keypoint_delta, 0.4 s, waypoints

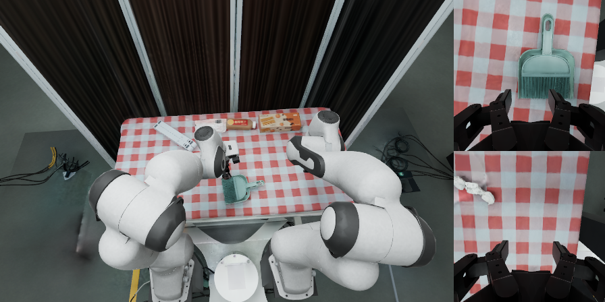R 325 1040 549, 0 100 0, 7 0 -100, 60. L -8 1083 537, 24 97 5, 17 1 -99, 50. Camera 1236, -1 86 51, 100 1 0

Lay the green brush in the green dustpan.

R500500500499500504500499495 L491496489503499494506500503
